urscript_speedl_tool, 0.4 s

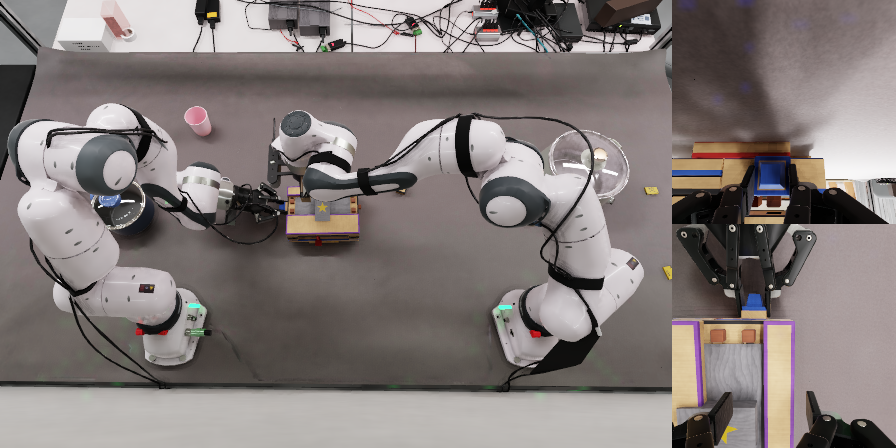R -99 1078 510, -1 100 3, -2 -3 100, 65. L -182 1177 485, 87 49 0, -1 1 100, 31. Camera 1214, -1 94 34, 100 1 0

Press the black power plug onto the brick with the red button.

speedl(in_tool([-0.119, -0.014, -0.040, -0.04, 0.00, 0.08]), a=5) # right
rq_move(70) # right
speedl(in_tool([0.000, 0.000, 0.001, 0.00, 0.00, 0.01]), a=5) # left
rq_move(254) # left
